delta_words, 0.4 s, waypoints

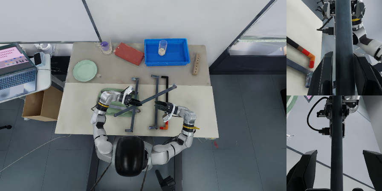R 80 799 201, -96 -7 29, -12 -81 -58, 54. L -13 809 205, 96 12 -26, -7 -79 -61, 19. Camera 1030, 0 95 30, 100 0 0

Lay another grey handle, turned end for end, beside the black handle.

R left 10 up 1 away 3 tipaway 0 open 1 L near 1 tipaway 0 close 19
